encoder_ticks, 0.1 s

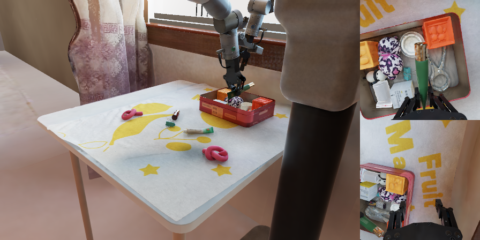R joints 73 60 -86 -78 107 68 -9, 468 -310 142, 10 26 -96, 20 -95 -23, 56. L joints -88 -3 115 -78 -69 47 -24, 340 -134 95, -5 -25 -97, -99 14 1, 14. Camera -225 623 384, 70 -60 -40, -65 -76 0
2874,2736,1068,1164,3268,2822,1948,56,1042,2012,3361,1155,1260,2587,1776,14

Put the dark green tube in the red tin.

2874,2736,1068,1164,3268,2822,1948,56,1049,2000,3377,1175,1284,2560,1752,0
